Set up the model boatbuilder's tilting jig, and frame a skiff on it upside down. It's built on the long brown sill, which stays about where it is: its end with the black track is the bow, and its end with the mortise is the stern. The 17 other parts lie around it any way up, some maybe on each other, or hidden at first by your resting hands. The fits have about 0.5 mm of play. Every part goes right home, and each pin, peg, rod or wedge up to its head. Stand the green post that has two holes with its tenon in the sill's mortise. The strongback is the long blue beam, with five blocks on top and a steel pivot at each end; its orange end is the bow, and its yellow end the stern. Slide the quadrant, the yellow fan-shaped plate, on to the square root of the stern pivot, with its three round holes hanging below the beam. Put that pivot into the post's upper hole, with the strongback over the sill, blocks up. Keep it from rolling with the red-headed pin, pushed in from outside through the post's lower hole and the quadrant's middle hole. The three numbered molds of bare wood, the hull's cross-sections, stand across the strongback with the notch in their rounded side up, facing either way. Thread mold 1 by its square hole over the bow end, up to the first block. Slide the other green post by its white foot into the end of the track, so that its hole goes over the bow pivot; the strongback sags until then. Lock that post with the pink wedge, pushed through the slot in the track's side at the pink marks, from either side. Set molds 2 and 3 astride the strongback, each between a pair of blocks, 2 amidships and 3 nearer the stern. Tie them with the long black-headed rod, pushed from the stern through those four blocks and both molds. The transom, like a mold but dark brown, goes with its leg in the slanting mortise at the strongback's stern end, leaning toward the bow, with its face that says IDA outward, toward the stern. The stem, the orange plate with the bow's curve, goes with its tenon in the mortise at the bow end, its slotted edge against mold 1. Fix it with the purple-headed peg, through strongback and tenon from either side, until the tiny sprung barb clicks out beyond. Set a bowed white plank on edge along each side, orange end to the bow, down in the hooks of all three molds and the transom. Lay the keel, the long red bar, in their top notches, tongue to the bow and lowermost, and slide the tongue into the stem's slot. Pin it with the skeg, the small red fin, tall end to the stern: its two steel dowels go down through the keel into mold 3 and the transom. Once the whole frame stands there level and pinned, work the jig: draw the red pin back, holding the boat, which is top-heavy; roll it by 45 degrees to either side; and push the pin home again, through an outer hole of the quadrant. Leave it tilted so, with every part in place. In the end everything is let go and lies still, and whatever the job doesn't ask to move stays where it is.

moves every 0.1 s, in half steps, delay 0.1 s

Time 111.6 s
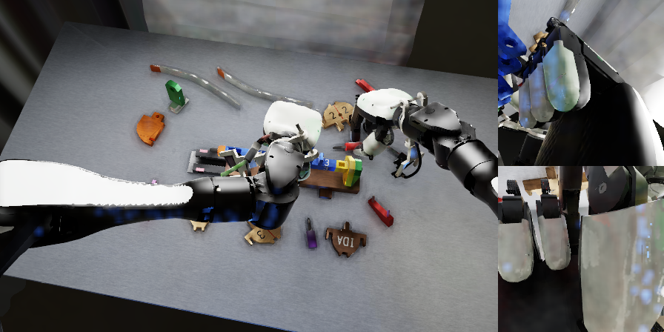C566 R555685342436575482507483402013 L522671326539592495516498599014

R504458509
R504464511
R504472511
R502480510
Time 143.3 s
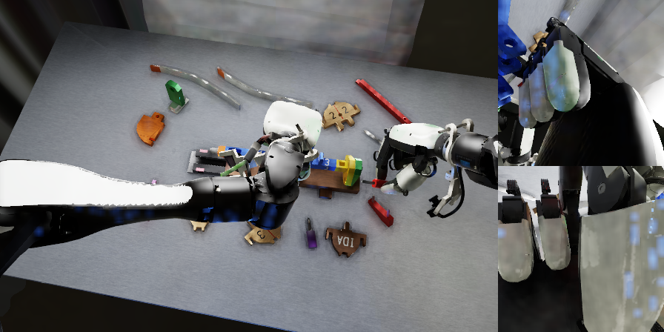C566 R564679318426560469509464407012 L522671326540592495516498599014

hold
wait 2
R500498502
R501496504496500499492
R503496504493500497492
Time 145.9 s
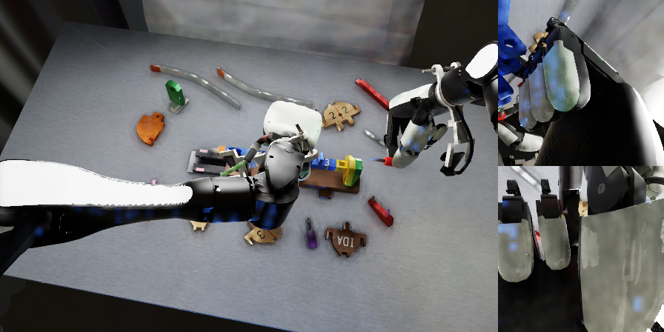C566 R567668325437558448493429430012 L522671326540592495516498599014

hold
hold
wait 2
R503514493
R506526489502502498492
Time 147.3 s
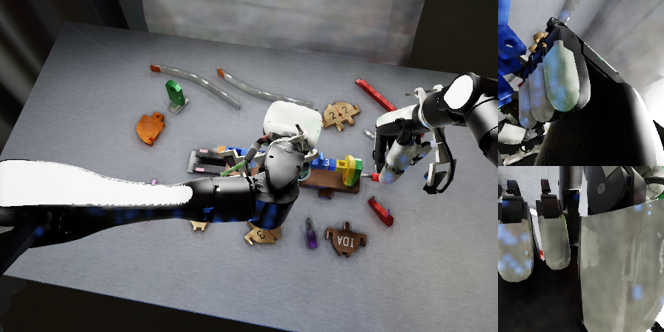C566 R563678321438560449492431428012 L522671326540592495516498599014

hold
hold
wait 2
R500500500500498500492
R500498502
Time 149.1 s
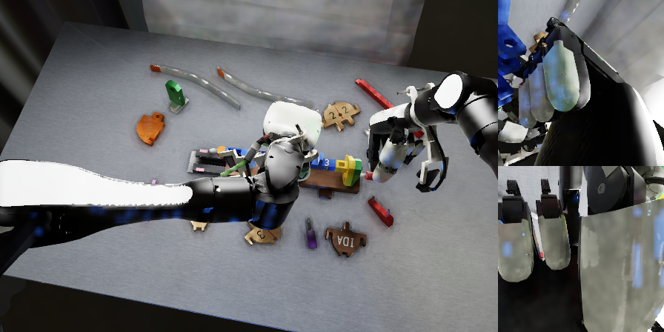C566 R560678322439561450492432427012 L522671326540592495516498599014

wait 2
R494500499
R490500500
R488498500498498500492
R488500500
R488500502500498502492
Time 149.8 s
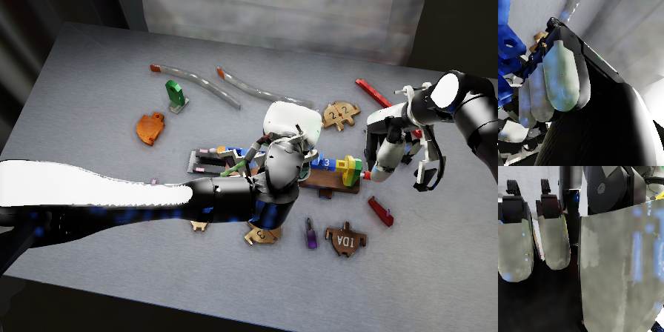C566 R559678322439561449493432427012 L522671326540592495516498599014

R488498502
R492498502
R496500501
R496500499
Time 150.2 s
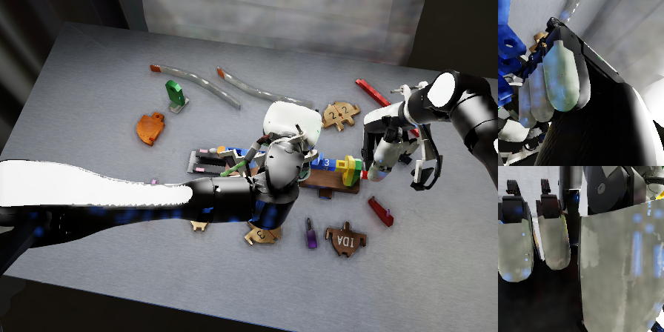C566 R558678322439561449494432427011 L522671326539592495516498599014

R496500501
R496498501
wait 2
R494500499
R488500500
R486500501
R484500499
R480500500
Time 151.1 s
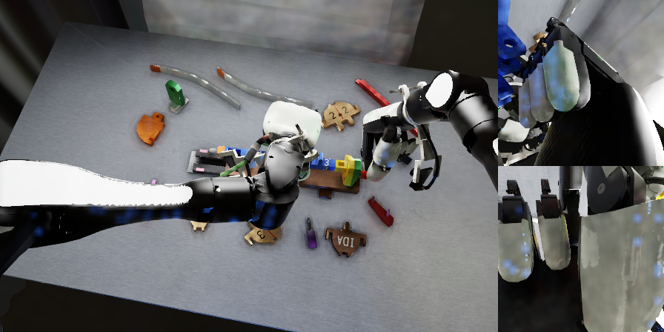C566 R557678322439561449493432427011 L522671326539592495516498599014

R480500500500500500492
R484500499
R487500498
R491500498
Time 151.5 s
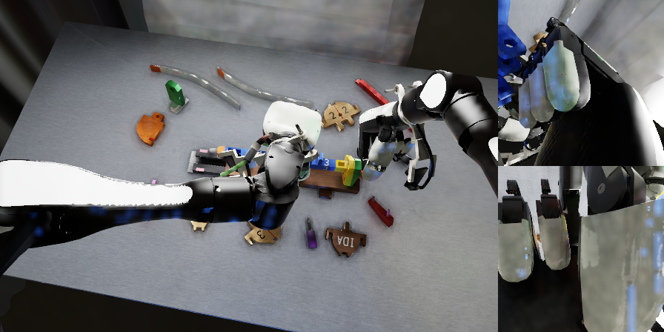C566 R556678323439561449492432427011 L522671326539592495516498599014

R491500498
R493500497
R494500499
R494500499
R494500499
R496500499
R496500499
R496500499
R496500499
R496500499
R496500499
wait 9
R498500498498500500518
R498500498498500500518
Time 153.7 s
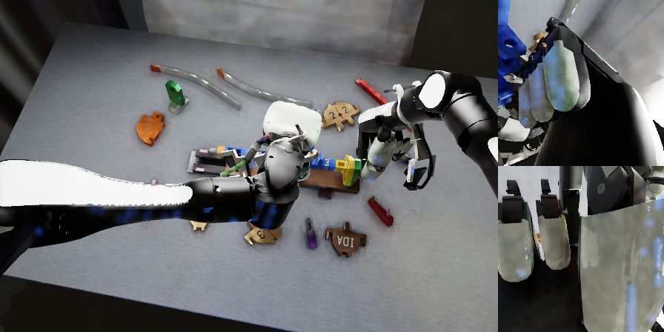C566 R555678323439561449492432427012 L522671326539592495516498599014

R498500500500500500513
R507500503502500498509
R511500502502500498507
R511500502502502498505
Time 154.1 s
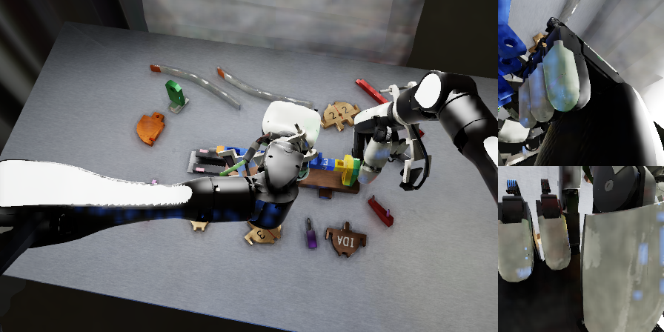C566 R553678322439560449494431428020 L522671327539592495516498599014

R511500502
R511500502
R509500502
R509500502
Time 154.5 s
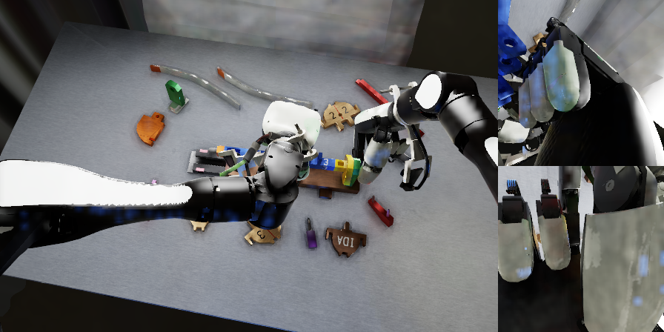C566 R554677322439560449493431428020 L522671326539592495516498599014

R507500503
R507500503
R505500503
R504500501
hold
L500500500500498500516
L500500500500498500516
L500500500500500500513
L495502503498500502508
L491502504498498502506
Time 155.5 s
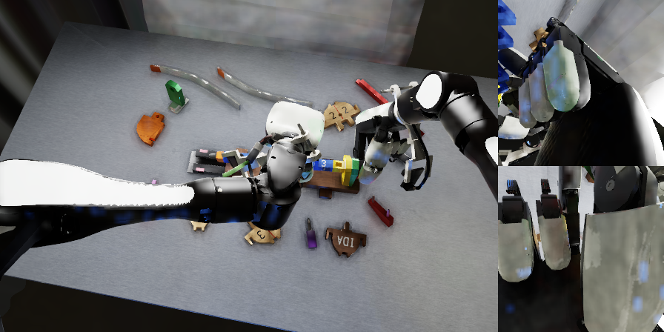C566 R554677322439560449493432427020 L524671326540591495517498598019

L493502504500498502505
L495502503500498502505
L496502501500498500505
L496502501500498500505
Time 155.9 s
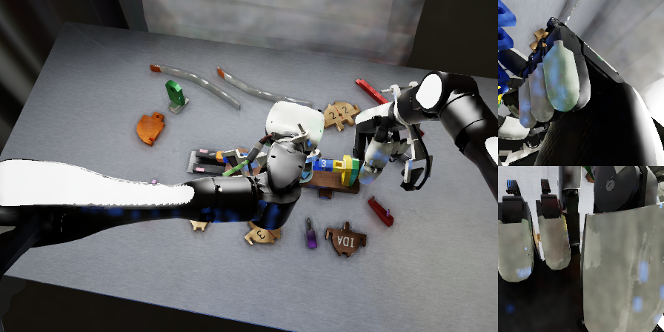C566 R554677322439560449493432427020 L523671326540591495517498599020

hold
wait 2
R507484503 L494482501
R513468505 L488464502
R514440509506488499510 L467442509503502504514
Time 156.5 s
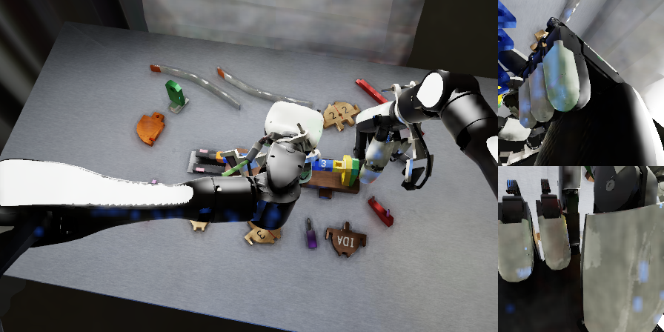C566 R555673323440561448494432427021 L522667326539592494518499598022

R512422508512476498509 L446432515505504507514
R487416507522460498519 L407442523508504511527
R463420499528448498517 L379454528509504515523
R424440489529440502524 L356470533510502518532
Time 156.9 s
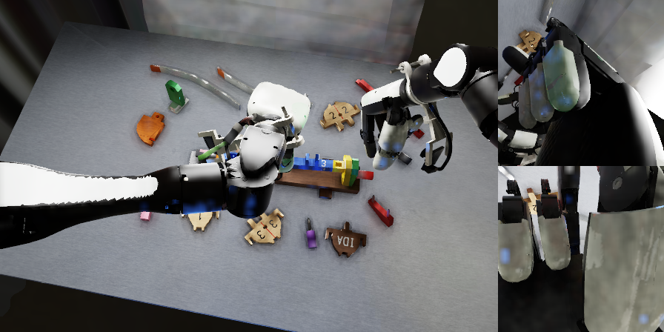C566 R555660324455569444511442419032 L508658328530595497523496597040

R394460482529436502519 L350480536512500518525
R373482475529436504524 L348488535511500516532
R363498468527436505520 L347496531511500516525
R363510466529436504524 L349498528513496514531
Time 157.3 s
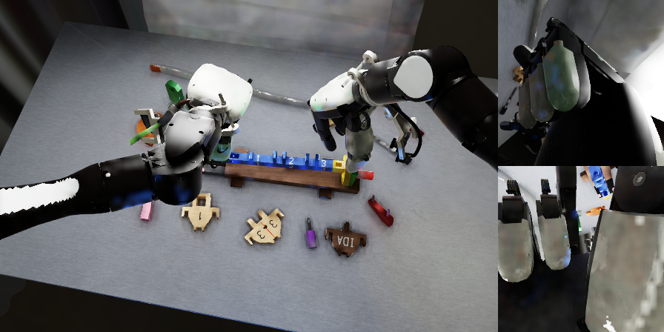C566 R530655321481582447552462423055 L478656336518598505525490596071

R360518463530438506519 L351500528515496513524
R361526459530438508523 L364500523513496512517
R365530458529438511518 L375500517509496513511
R371534459529442513521 L397498515506496511507
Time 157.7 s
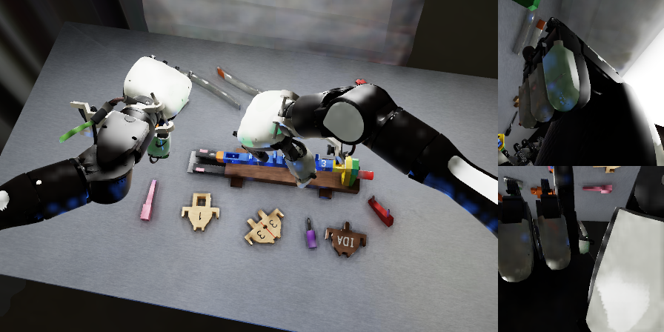C566 R507659316496592461580479443072 L457656339512598513525485596087

R378536461529446513516 L411496512506498511506
R394538460525450511511 L431496510506498509505
R407538462522456510507 L444498507504498507500
R424538468520464508505 L470500504
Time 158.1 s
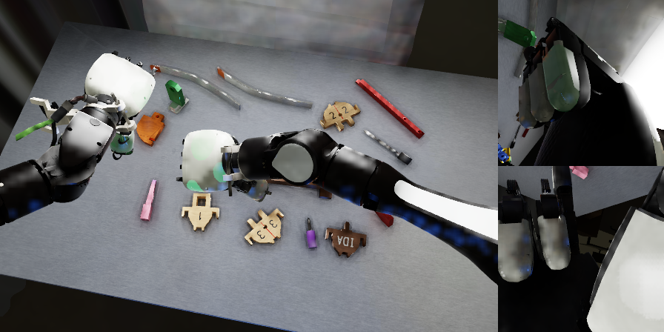C566 R485666310501599485597496477084 L443655342507598517524482595088

R437540472520468506505 L486500501
R453538477517476505500
R463536479513480504500
R479540486508488500500
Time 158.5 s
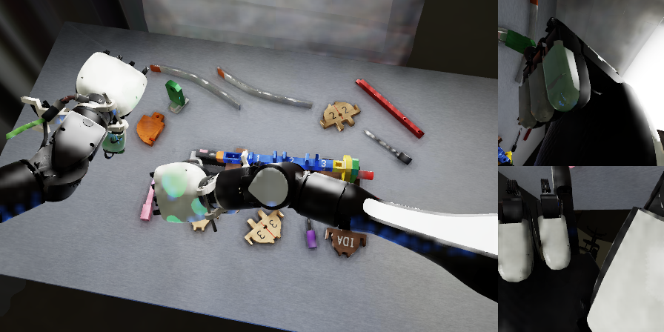C566 R476672307500600499600500495085 L442655342506598517524482595088

R487546488502494500500
R497544495
R501538496
R502522500
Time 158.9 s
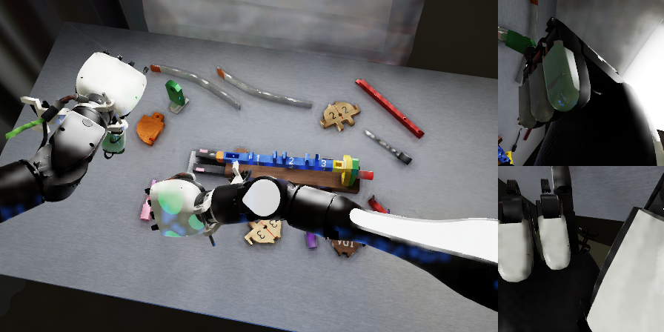C566 R475679306500600501600500498085 L442655342506598517524482595088

R500510498
hold
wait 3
R500514500
R500524500
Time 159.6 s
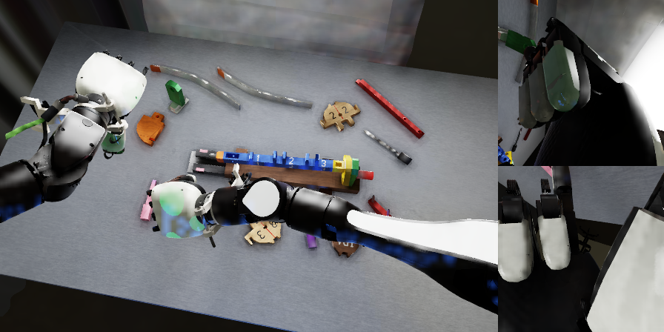C566 R475681306500600501600500497085 L442655342506598517524482595088

R502528498
R501524496
R500518498
R500516498
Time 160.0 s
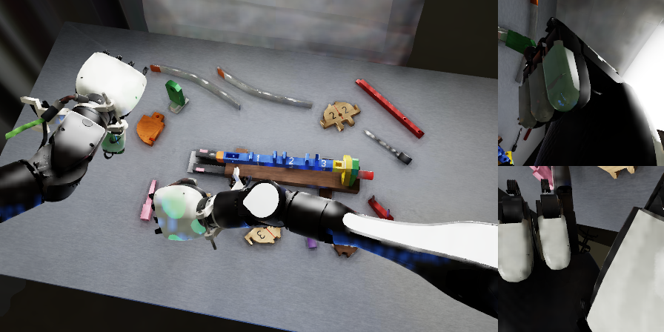C566 R475685306500600500600500497085 L442655342506598517524482595088

R500512500
R500508498
R500504500
R502504498
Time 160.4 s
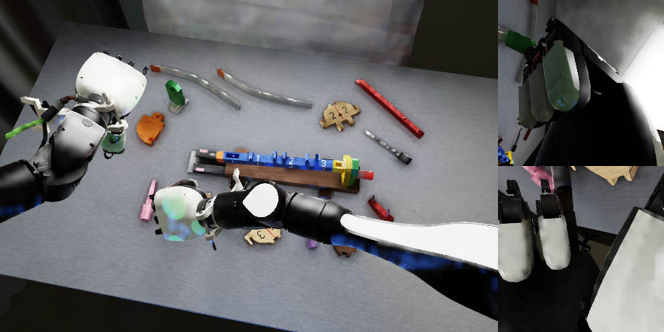C566 R475686306499600500600501497085 L442655342506598517524482595088

R502504498
R502504498
R502504498
R500504498
R500504498
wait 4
R500506498
R500506500500500500460
R502504498498500500460
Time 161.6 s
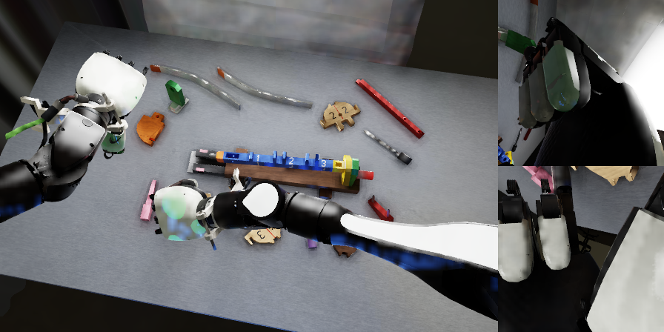C566 R475686307499600500600501497078 L442655342506598517524482595089

R503500495500500500460
R501500496500500500460
R501500496500500500460
R501500496498500500460
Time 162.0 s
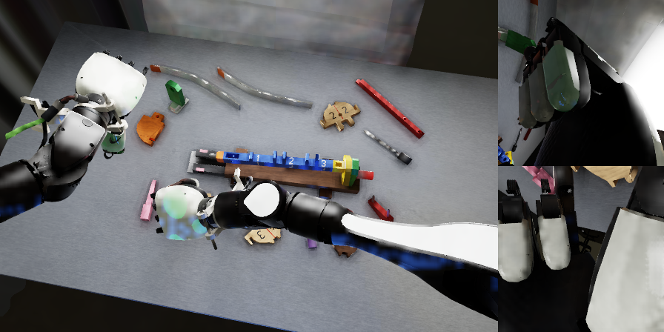C566 R475686307499600500600501496069 L442655342506598517524482595089

R501496496
R502492498
R502484498
R497474496
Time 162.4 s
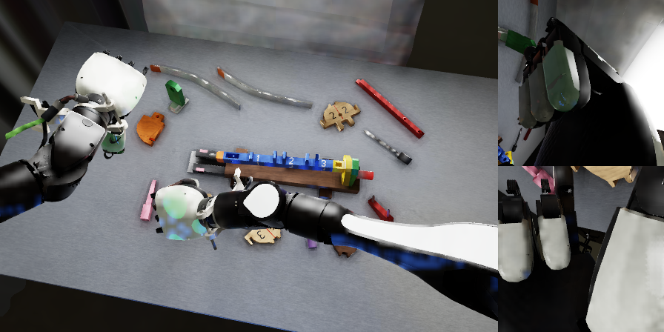C566 R476686306500600499600500496069 L442655342506598517524482595089

R498464500
R497460505
R496462509
R496468509
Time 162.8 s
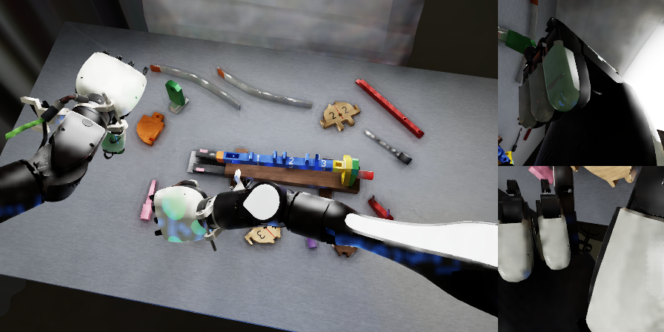C566 R475682305500600498600500496069 L442655342506598517524482595089

R498478509
R498482509
R499486506
R497486507
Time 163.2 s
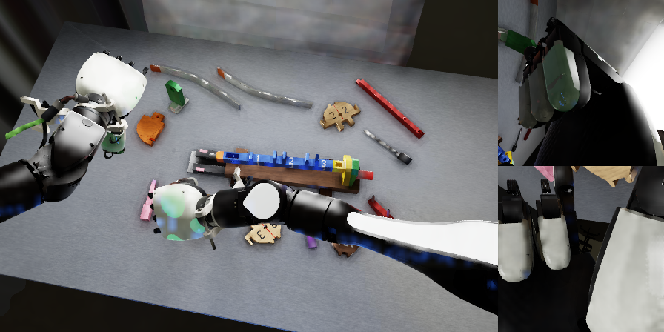C566 R476681305500600498600500496069 L442655342506598517524482595089

R497486507
R497486507
R499488504
R498494502
hold
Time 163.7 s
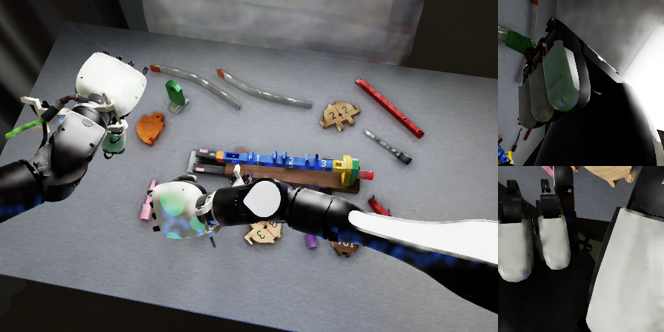C566 R475680306500600499600500496069 L442655342506598517524482595089

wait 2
R507494503496508503490 L510496498502506498500
R511488506493516505490 L520494496503510495500
R522482510490528510490 L531490492507516495496
R529478513486536513490 L538486488509522494500
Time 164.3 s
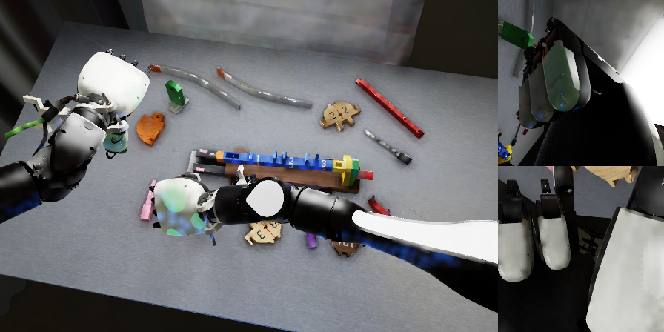C566 R478677306494600493598505483069 L447653341513597520531477592089

R539472513481546518490 L548484484511528496490
R544466514480552522490 L552480483511530494492
R549462513473560520490 L556478483513532493487
R534478507482538512490 L531486490508520498490
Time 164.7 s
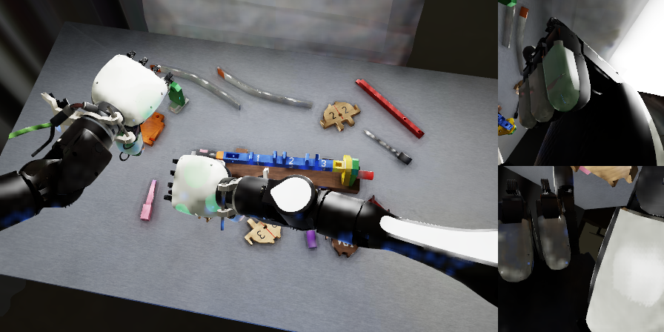C566 R484671308478596484587512452069 L458650338523595522546469583080

R515492505495512503490 L505496497504506501494
L496498501
R497500496 L496498501
hold
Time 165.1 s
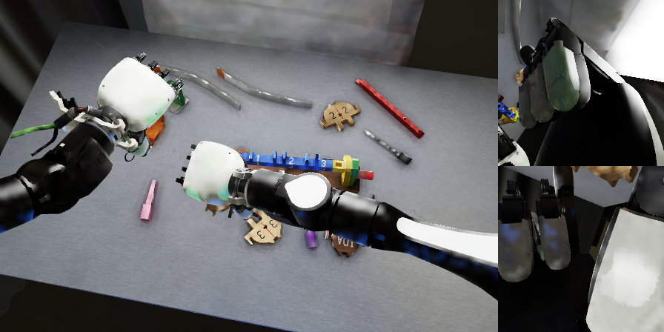C566 R487670309476596483584512447069 L458649337523594523548468582074

hold
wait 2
R504496499498504500490 L506496499500506500500
R508492500494506501490 L512492498502510500500
R513488502493512504490 L520490496504514497495
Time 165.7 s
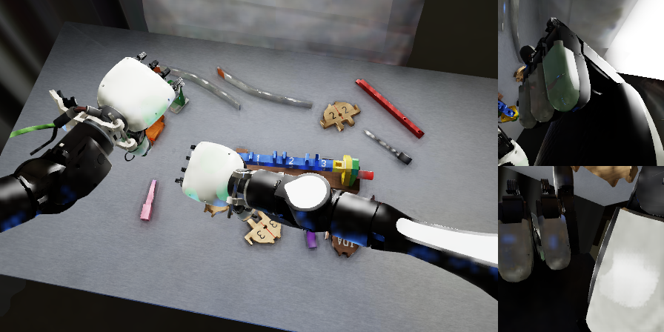C566 R487669309474595481582512445069 L460648337526594523552467579074

R520484506491518504490 L525488495505518495495
R526482507487522505490 L533484493505524495491
R528478507483524507490 L539482490507526495493
R528478507484528511490 L539480492509528496490
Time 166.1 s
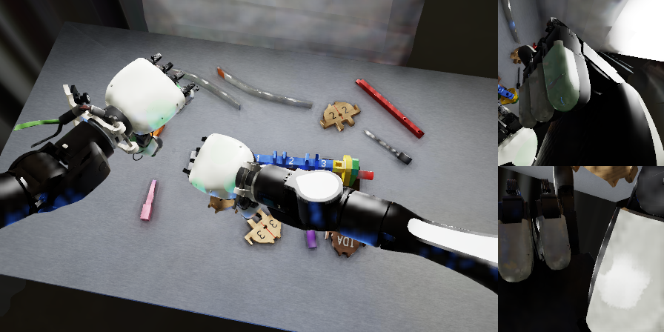C566 R491666309466591477572509432069 L468645334535592520562462568065

R530476506486532511490 L543480489507530495493
R535478511493528507490 L541478492507530495490
R535476509490532512490 L545478491509532494493
R539478511495532513490 L549476488509536492490
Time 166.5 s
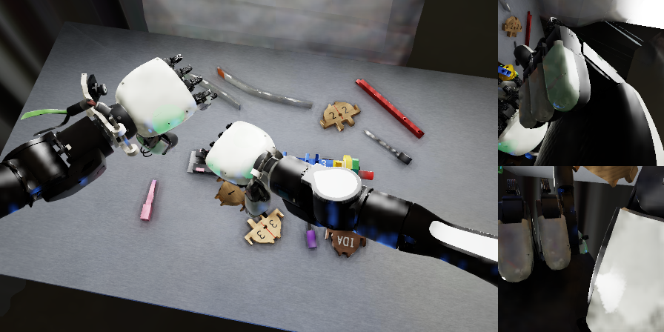C566 R495662310454586476557508418069 L475642332542590515572457554056

R539478511495534513490 L552476485507538493492
R543480512497536515490 L555474487507540493488
R541478510494540520490 L556474485507542493491
R547478511498540519490 L562472483507548493486
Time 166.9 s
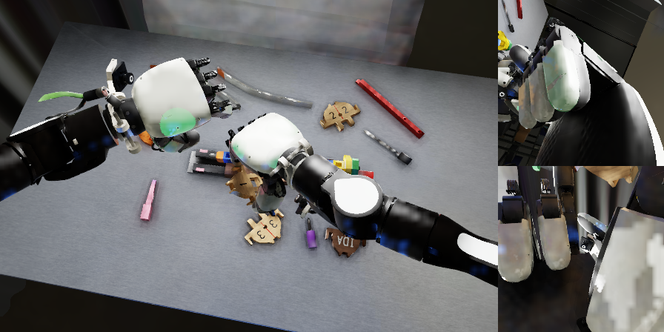C566 R502656312435575488529510405069 L487637326550587501583452528041

R548480507496542523490 L569470478505552493490
R550482506499542525490 L573472477505554497489
R550482506499542525490 L575476475506558499493
R548484505498538523490 L569484478504554501500
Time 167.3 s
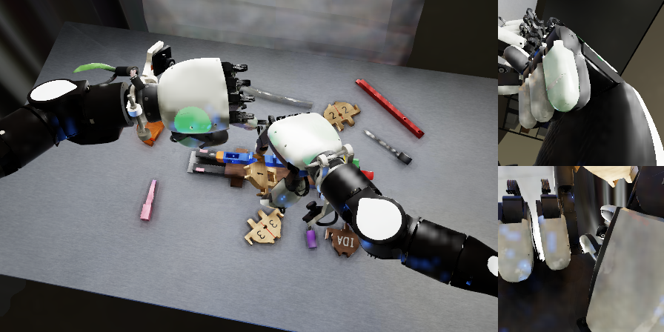C566 R509652313420560507498509400069 L498633320547586483587451496030

R542486504500534522490 L565494479503548504500
R535490501502528518490 L554512483503534504500
R531492500501524514490 L544524485503524504500
R525494501500518512490 L532530487500512502500
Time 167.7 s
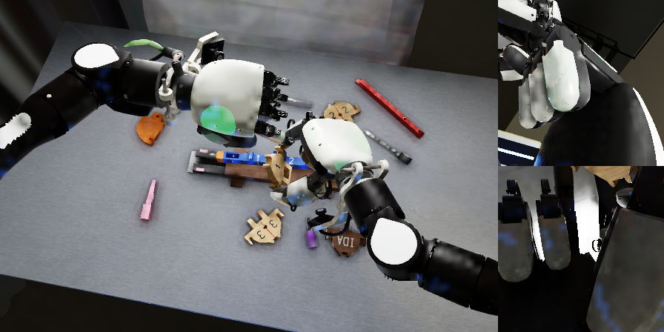C566 R515649314415549521480507402069 L506634318541588476585453477030

R520494500500516508490 L523532491
R514498499500508502490 L513522493
R506500499 L505508497
R504504499
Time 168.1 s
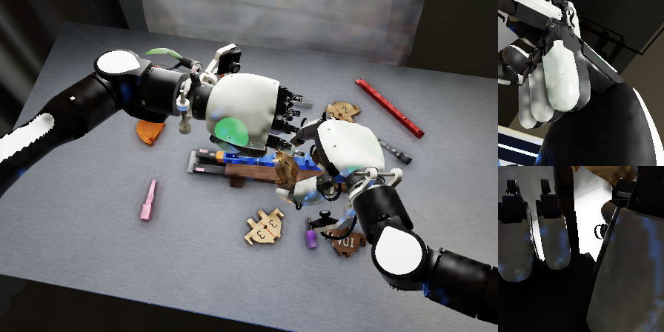C566 R517648314415546527473507404069 L509638316540588475585454475030

R504504499
R504502499
hold
hold
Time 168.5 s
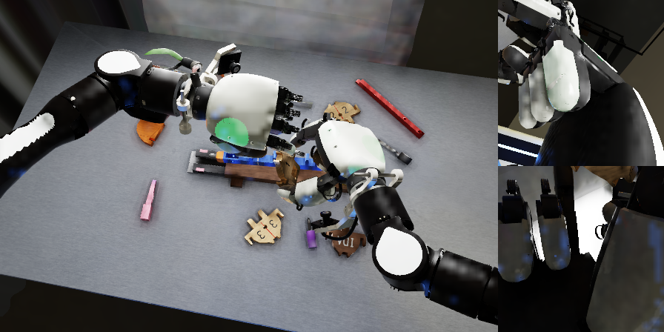C566 R517648314415546527473507404069 L509638316540588475585454475030

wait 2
L507512496
L513522493
L513530491
L512528489
